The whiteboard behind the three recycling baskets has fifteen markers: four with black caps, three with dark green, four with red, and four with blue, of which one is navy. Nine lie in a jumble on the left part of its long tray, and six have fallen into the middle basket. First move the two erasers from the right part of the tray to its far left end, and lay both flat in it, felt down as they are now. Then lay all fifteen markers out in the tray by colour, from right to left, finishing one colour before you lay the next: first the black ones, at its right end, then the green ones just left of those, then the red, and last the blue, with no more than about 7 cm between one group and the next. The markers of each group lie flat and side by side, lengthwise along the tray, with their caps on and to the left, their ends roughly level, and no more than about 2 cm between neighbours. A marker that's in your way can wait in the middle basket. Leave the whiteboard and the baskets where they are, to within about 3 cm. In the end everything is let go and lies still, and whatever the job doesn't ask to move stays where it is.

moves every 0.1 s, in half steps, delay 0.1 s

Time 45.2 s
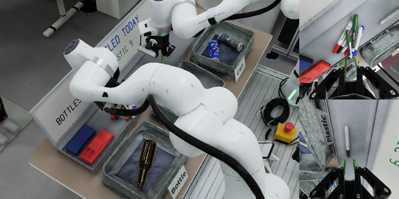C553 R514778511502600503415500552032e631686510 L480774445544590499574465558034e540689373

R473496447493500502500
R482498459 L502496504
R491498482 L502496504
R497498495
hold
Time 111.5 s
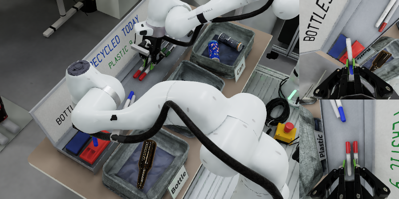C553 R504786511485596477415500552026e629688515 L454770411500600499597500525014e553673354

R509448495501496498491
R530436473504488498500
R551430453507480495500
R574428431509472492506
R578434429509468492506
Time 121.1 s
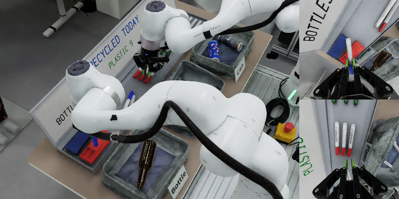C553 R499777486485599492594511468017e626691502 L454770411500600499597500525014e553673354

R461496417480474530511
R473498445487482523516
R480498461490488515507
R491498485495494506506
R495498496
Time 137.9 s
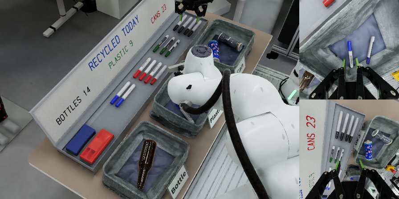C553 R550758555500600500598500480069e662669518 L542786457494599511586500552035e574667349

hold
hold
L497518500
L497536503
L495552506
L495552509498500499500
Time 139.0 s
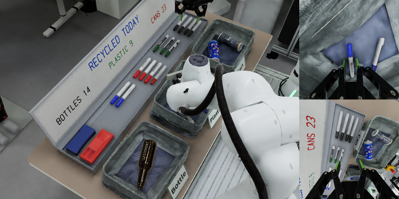C553 R550758555500600500598500480069e662669518 L541799458494599509586500552035e573670357

L499502502500500500465
L499504502500500500469
L499504502500500500480
L499488502500498500486
L499472502500498500486
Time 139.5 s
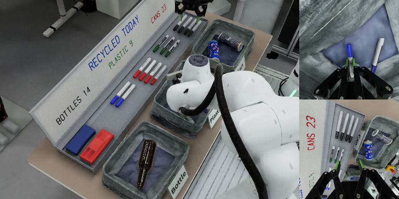C553 R550758555500600500598500480069e662669518 L541798458494599510585500552014e573669355

L494440498498490499486
L492420494498482499490
L482394491497462497490
L476382488495444496490
L465384489495436496490
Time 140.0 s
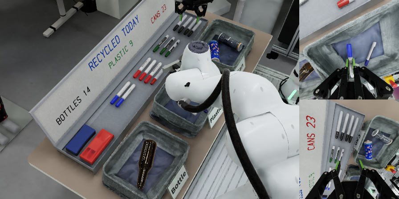C553 R550758555500600500598500480069e662669518 L538777457494600507568498574014e574667348

L462398493495434496490
L456432498496434499490
L450446501496434499490
L442470507496434499490
L437484511496434499490
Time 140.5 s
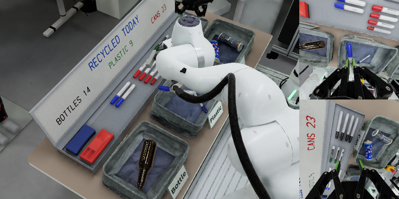C553 R550758555500600500598500480069e662669518 L526758456494600501511500599014e573667346

L433502516494434501490
L432512517496436502490
L422528520497436503490
L417538523496434505490
L410558528496436505490
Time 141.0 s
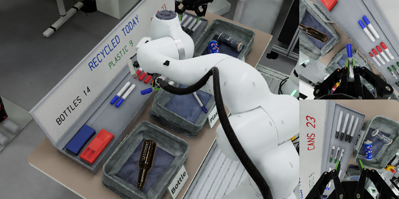C553 R550758555500600500598500480069e662669518 L504765460493600493446502584014e566673362

L408570534496438505490
L415572532499444504490
L425564529499452504490
L450542524499468504490
L465526515499478502490
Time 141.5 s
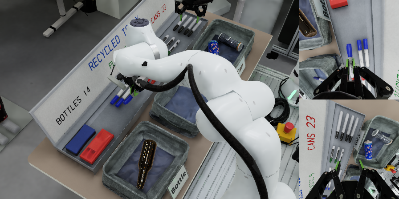C553 R550758555500600500598500480069e662669518 L486781466493599488417500556014e559681376

L487508507500488500490
L494500501
hold
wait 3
L502514501
L502532501
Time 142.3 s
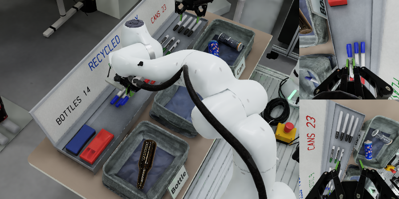C553 R550758555500600500598500480069e662669518 L484783467493599488414501551014e557685380

L500538500
L499532502
L499512502
L499504502
L499500502500502500514
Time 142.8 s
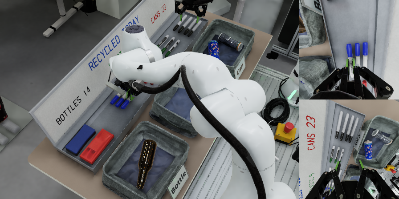C553 R550758555500600500598500480069e662669518 L484788467493599488414501552014e556686381

hold
L500488500
L500476500500500500494
L506456499500504500489
L508446499500508500492
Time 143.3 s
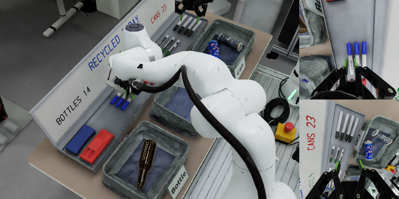C553 R550758555500600500598500480069e662669518 L485782468493599489416500554017e558683379

L536442503500530497500
L559440509499552494500
L575444512502562494504
L573450508502562494500
L572464507504562495511
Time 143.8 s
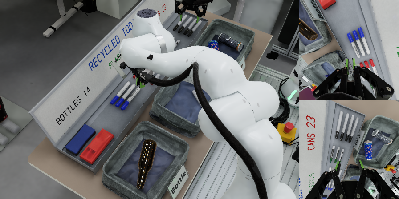C553 R550758555500600500598500480069e662669518 L501768471494600493451503587022e563678372

L574470511503564497507
L574478511503564497512
L572484509503564497507
L572494509504564498505
L575500512506564499500
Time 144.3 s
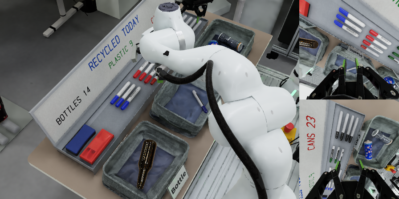C553 R550758555500600500598500480069e662669518 L518763474494600499503501600035e567673366

L575510512504564501500
L572518512504564501500
L572530512503564503500
L574540511503564503500
L574554511505564504500
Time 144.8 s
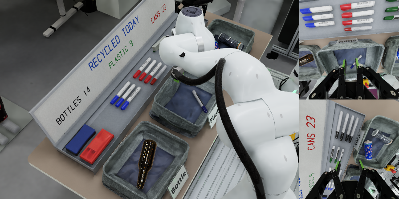C553 R550758555500600500598500480069e662669518 L540770478495600506564499576035e572672363

L571564511505564504500
L565570509505558504500
L560568512503552505500
L541550510503538505500
L529534505503526503500
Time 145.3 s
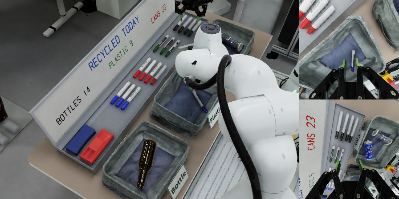C553 R550758555500600500598500480069e662669518 L555785480495599511591500542035e573672365

L509512502502514501500
L503504500
hold
hold
L497518503
L498534506
